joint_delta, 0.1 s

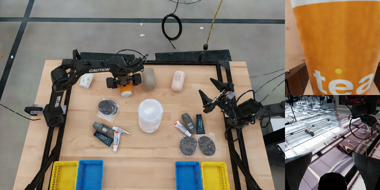R joints 10 0 -3 22 52 -12, 108 -272 227, 68 70 21, -72 69 5, 80. L joints 29 120 88 -54 -7 -70, 204 112 31, 11 2 -99, 17 -99 0, 70. Camera -290 5 1026, 40 1 -92, 1 -100 0

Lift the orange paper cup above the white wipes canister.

R458554523497442535500 L498488520470500500493
